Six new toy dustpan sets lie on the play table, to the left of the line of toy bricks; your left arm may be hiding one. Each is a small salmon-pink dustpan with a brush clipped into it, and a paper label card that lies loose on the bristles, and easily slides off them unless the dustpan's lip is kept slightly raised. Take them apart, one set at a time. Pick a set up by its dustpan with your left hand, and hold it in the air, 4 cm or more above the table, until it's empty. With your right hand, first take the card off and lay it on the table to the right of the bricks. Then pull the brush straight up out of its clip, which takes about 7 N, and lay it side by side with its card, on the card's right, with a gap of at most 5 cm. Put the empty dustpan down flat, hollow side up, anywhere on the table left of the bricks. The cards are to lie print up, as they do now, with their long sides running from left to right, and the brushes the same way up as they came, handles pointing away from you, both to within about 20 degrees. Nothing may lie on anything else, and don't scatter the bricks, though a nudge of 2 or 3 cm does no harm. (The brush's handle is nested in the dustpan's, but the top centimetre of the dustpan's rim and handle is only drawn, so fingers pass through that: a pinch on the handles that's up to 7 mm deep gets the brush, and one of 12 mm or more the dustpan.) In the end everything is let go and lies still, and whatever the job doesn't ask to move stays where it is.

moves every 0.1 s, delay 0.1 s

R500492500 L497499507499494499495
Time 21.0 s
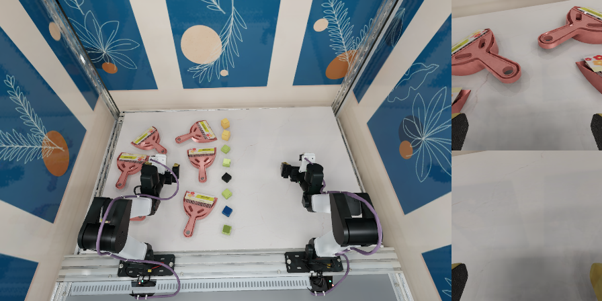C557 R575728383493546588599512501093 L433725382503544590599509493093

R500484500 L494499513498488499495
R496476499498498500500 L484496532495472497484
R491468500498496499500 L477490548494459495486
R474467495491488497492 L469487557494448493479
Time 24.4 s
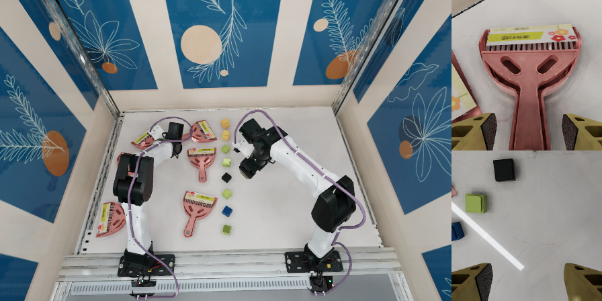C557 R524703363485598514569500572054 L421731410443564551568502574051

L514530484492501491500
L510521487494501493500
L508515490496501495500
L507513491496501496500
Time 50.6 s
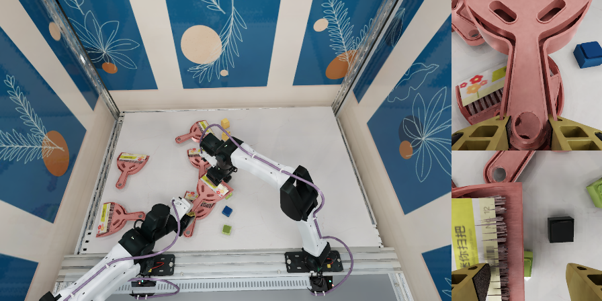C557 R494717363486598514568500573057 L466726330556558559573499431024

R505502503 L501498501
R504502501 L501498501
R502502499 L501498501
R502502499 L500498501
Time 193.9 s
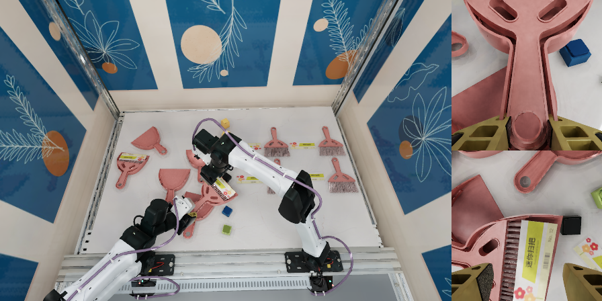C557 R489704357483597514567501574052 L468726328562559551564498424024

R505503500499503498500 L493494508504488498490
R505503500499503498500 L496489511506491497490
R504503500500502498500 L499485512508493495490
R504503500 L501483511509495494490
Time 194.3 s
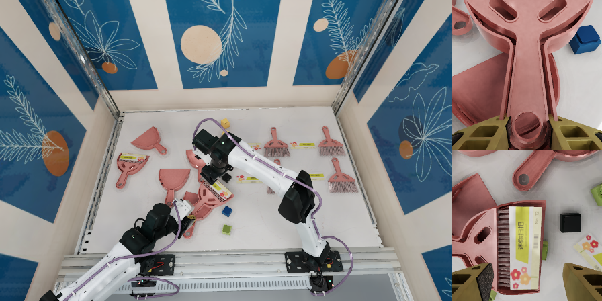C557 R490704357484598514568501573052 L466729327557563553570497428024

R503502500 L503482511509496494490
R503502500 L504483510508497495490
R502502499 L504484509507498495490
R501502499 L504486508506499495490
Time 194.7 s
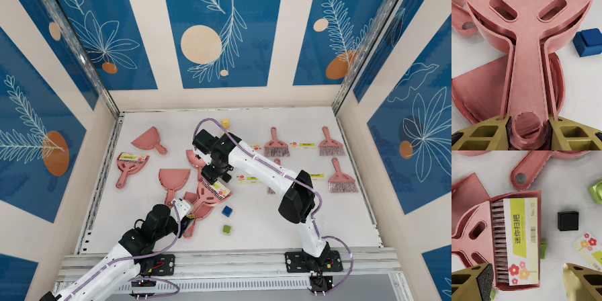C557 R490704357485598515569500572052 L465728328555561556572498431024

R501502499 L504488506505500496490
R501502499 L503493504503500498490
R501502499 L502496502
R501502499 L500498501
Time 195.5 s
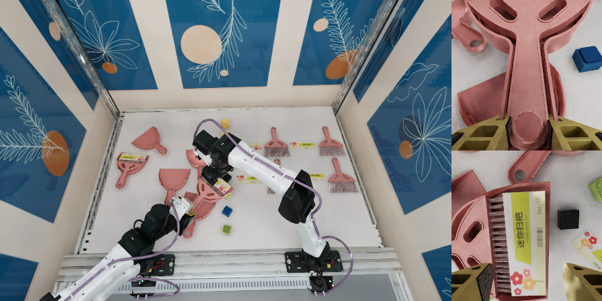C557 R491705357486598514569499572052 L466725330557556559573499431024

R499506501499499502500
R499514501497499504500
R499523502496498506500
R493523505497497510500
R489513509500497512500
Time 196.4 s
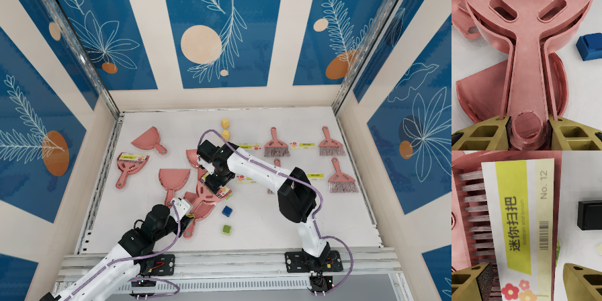C557 R492720354486599505568506573053 L465727329554561558573499432024

R493486511505498508500 L505490505504501496490
R493486511505499508500 L506490504504501496490
R493486510505499507500 L506490503504501496490
R494488510504499506500 L505491503503501497490
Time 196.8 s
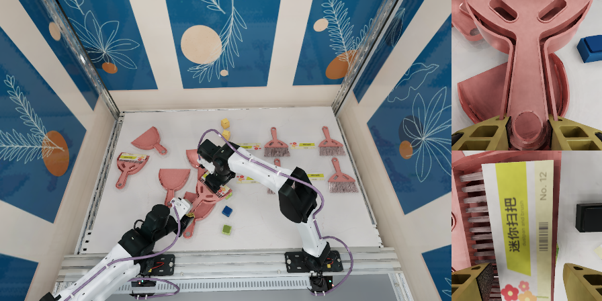C557 R492718355484598506568506573053 L465726330555559559573500432024

R494492507503499505500 L503495502
R494496504502499503500 L502498500
R495498502 L502498499
R496499500 L502499499
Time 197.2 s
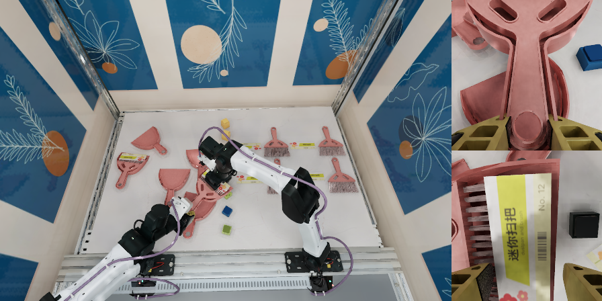C557 R491717357481598509567507574053 L466725330556557560574500432024

R498499500
hold
hold
R500500498
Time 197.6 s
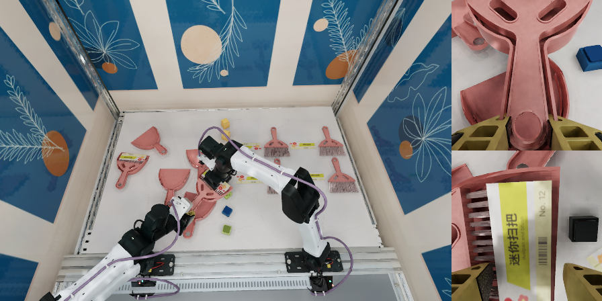C557 R491717358480597510567507574053 L466725331556557560574500432024

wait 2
R500500499499500500495
R501500499499500500495
R501500499499500500490
R501500500500500499490
R500500499500500499490
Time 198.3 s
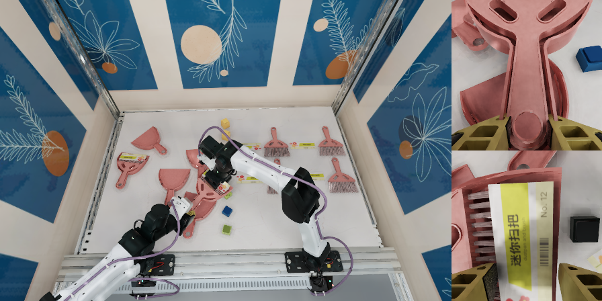C557 R491717358479597509567508574043 L466725331556557560574499432024

R500500498500500499490
R500500498500500500495
R500500498500500500495
R500491498499500500495
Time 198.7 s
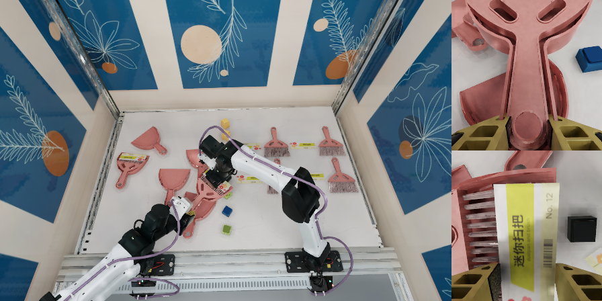C557 R491717358479597509568507573040 L466725331556557560574499432024

R500482498499500500505
R499467498
R498457497 L498503498
R500463492498497501500 L496509495496501503490
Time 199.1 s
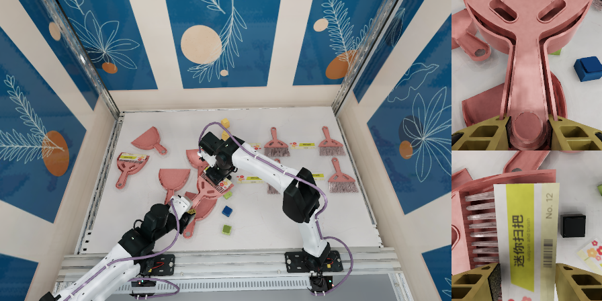C557 R491709359479597512568506573040 L468722332559552562573499431024

R509479487495496497500 L492513496496499505490
R531504472494488491500 L491513498496497505490
R544509462495480491500 L491514498496497505490
R558514452498471493500 L491513498496497505490
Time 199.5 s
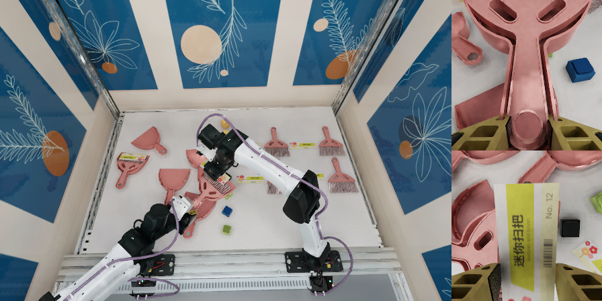C557 R492702357478597511563506577040 L469722330561553560571498429024

R562509450502465497500 L492510499497497504490
R559510453505462502500 L494507500498498503490
R554516458506461503500 L496504501
R546531466505465503500 L497502502
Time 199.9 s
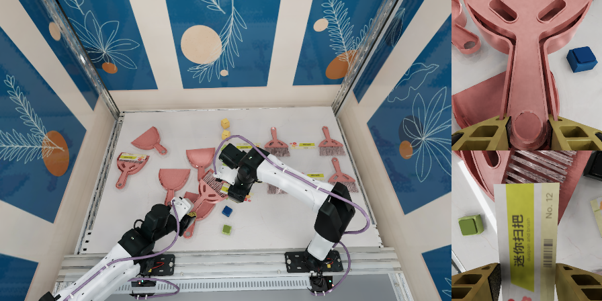C557 R513708338483599503536504593040 L467725329559556558571498430024

R539543471504468503500 L498500502
R526553481503476503500 L499500502
R515558489503482504500
R503553499503488505500
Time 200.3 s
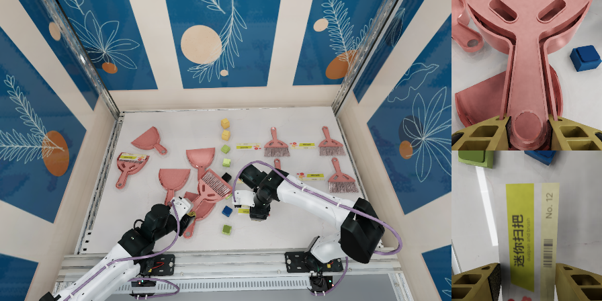C557 R528725326485599498506503600040 L467725330558557559572499431024

R497549504504493506500
R493536507503497506500
R494530506501499504500
R496518505
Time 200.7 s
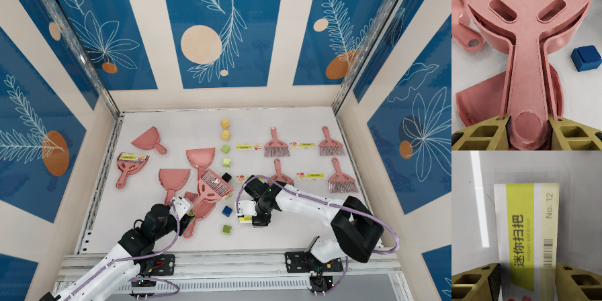C557 R528736327482598501500499600040 L467725330558557559572499431024

R498511502
R501508500
R504509497
R505509496497500499500
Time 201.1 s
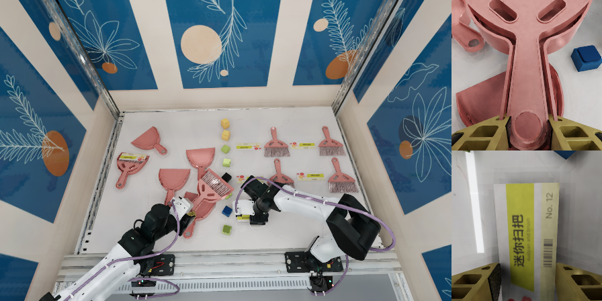C557 R526737328479598503499497600040 L467725330558557559572499431024

R506509496496500499500
R506508496497500499500
R504505497
R501502498499500500532
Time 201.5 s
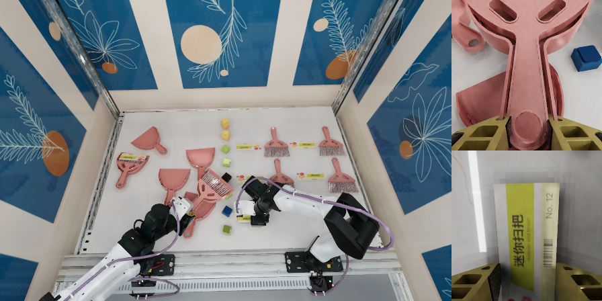C557 R527739328480598501500499600040 L467725330558557559572499431024

R500500499499500500532
R500500500500500500520
hold
hold
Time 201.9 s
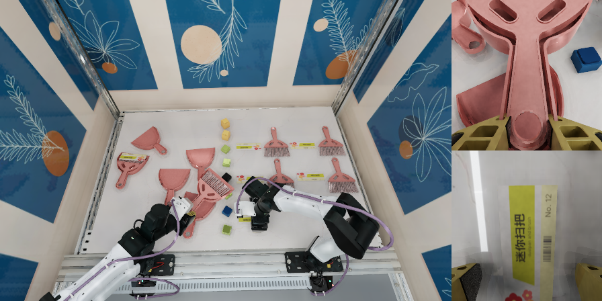C557 R527740327480598500499500600071 L467724330558556559572499431024

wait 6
R500490500
R500481500
R498458501
R496435502501499501500
R488420503501495504500
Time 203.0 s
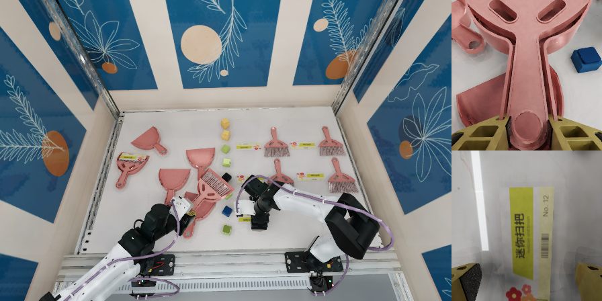C557 R526733329479598501499499600071 L467724330558556559572499431024

R486418500499490504500
R478437496496483505491
R470453495494478506491
R455478497491471509486
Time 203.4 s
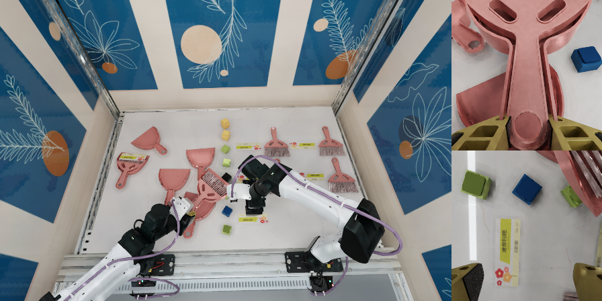C557 R517710334469595504491493599065 L467725330558556559572499431024

R441491500489465512491
R430495503488460516487
R423492504488457519491
R428491499488460519489
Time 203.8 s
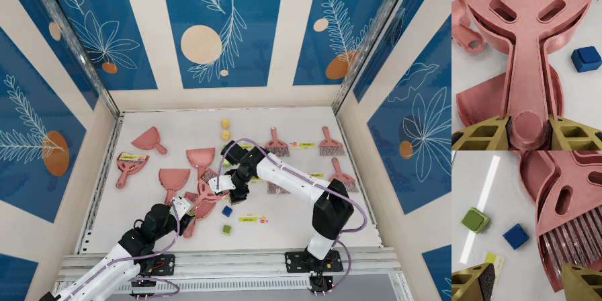C557 R498709341461591486462498592048 L467725330558556559572499431024

R435492492487463517493
R454499479487471511495
R467505472488478507500
R484514466489486502500
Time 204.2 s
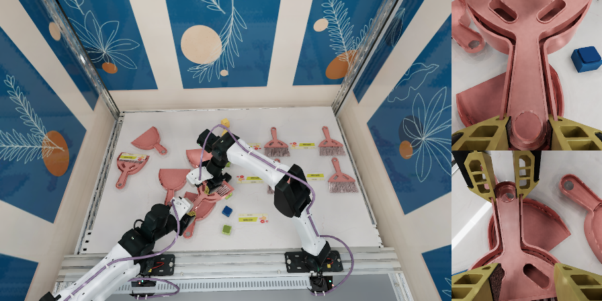C557 R476710346454582467434493575039 L467725330558556559572499431024

R489518468491492500500
R495518477493496499500
R498519486495498500500
R497511492496499501500
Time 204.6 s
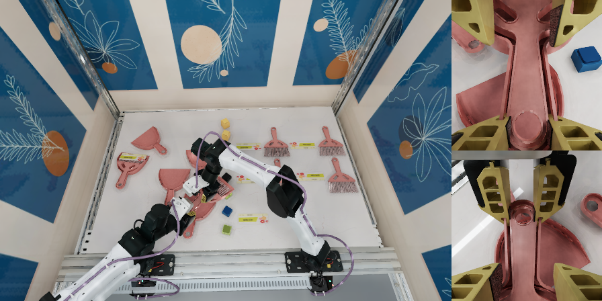C557 R474716339458581458428498570038 L467725330558556559572499431024

R496504494497499502500
R496499495497499502500
R497499494497499501500
R497499494497499501500
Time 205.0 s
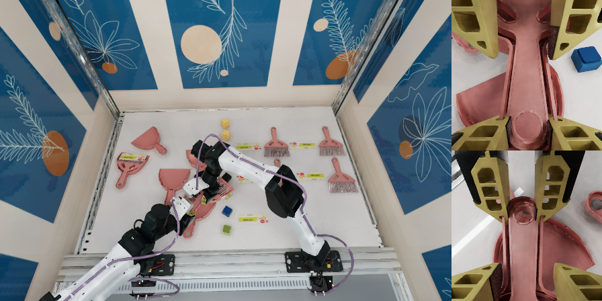C557 R473718339457580458428498569038 L467725330558556559572499431024

R497499493497499501500
R498499494497499501500
R498500495
R499501496
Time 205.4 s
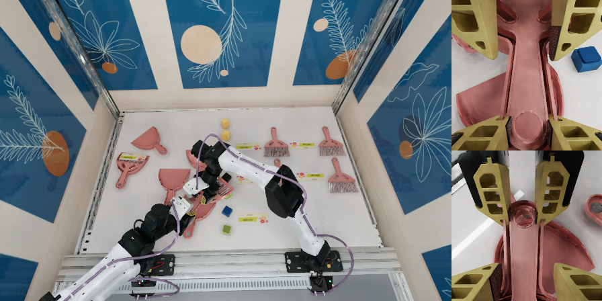C557 R473717338456579457428498569038 L467725330558556559572499431024

R500502497
R500502498
R500502498
R501502499
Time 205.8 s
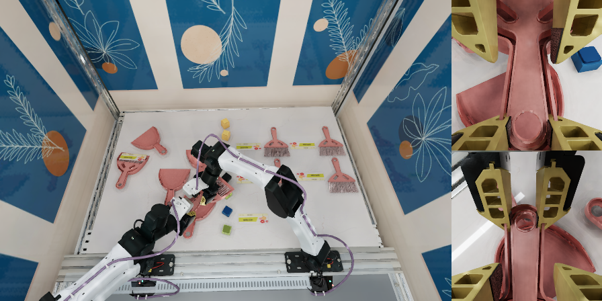C557 R472717338456578456428498569038 L467725330558556559572499431024

hold
hold
hold
R501500500500500499461
R501500500500500499461
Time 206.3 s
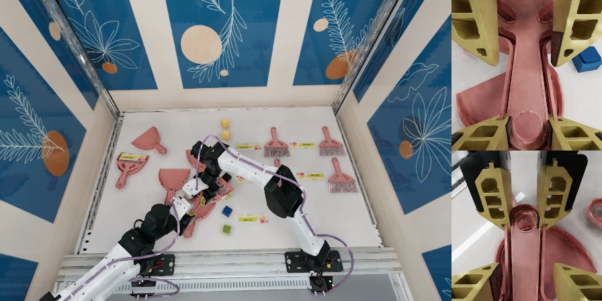C557 R472718337457578456427499569017 L467725330557556559572499431024

R501500500500500499483
R501500500500500499483
R501500500500500499483
R500492499
R499485498
R498477497
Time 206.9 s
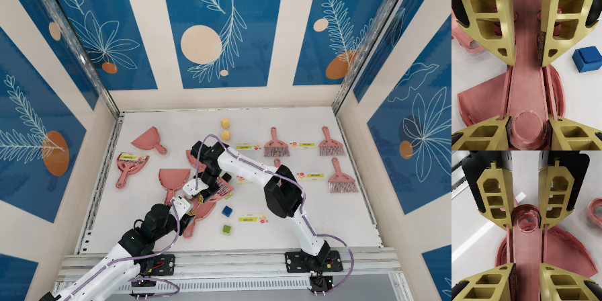C557 R472718337457579456427499569017 L467725330557556560572499431024

R497470495
R504467502500503501490 L499503498
R510466508499505503490 L497507496497500502490
R518466517499507504490 L496509494496500503490
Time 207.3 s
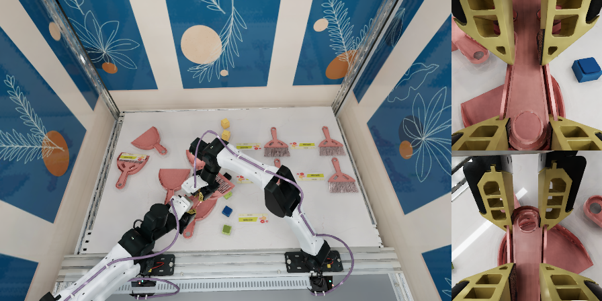C557 R473714338460581457428500569017 L468722332559552562572500431024

R526464525499509504490 L496510494496500503490
R528465528501510503490 L496510494496500503490
R529468532504510501490 L496511495495499503490
R528472532506510499490 L496510496496499503490
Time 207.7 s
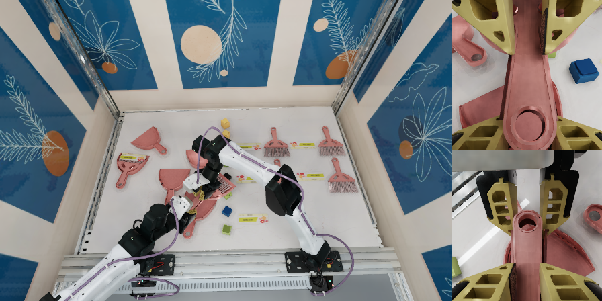C557 R474711338456575451428503569017 L468722331560552561571500430024

R528474532508510498490 L495510496496499503490
R527478532509510497490 L495510497496498503490
R518477518507506499490 L500498502
R509475502506502500490 L503491506504499497490
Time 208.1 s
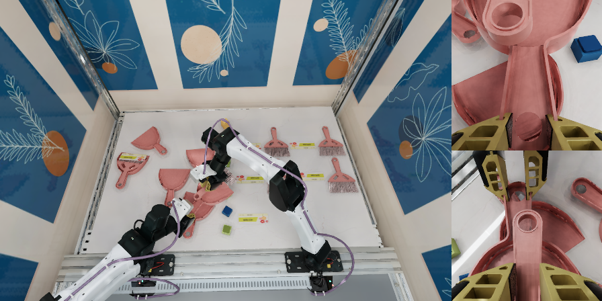C557 R480711347454577456434503575017 L466727329556560557572499431024

R505474498505501501490 L504489507504499496490
R504476498505501502490 L504489506504500496490
R502481500504501502490 L505489505504500496490
R501491501 L505490504504501497490
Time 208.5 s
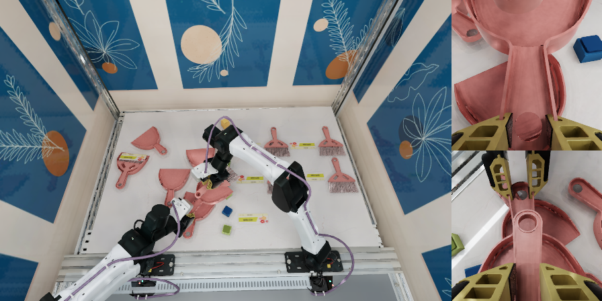C557 R481705347453579460434500575017 L466727329556559558572499431024

L504492503503501498490
R500506501 L502495503
R500506500 L501497501
R500506500
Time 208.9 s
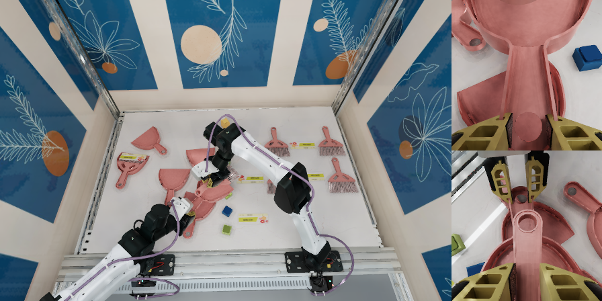C557 R482703347452579461435498576017 L466725330557557559572499431024

R500505500
R500505500
R500505500
R500505500
R500505500
R500505500
R499504501
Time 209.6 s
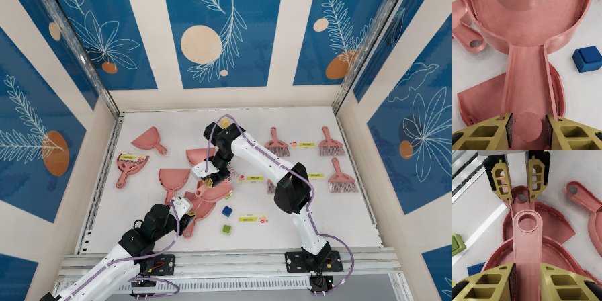C557 R482703347453579461435499576017 L466725330557556560572499431024

R499503501
R499502501
R499502501
R499502501
R499502501
R499502501
R499502501
R499502501
R499502501
R499502501
R505500506500503500490
R511499512500507500490
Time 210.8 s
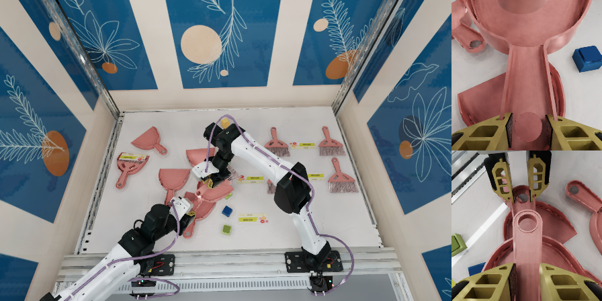C557 R482704347453579461435499576017 L466725330557556560572500431024

R528497516499519501490
R542491521500530502490
R552480516503543505490
R549468513509550509490
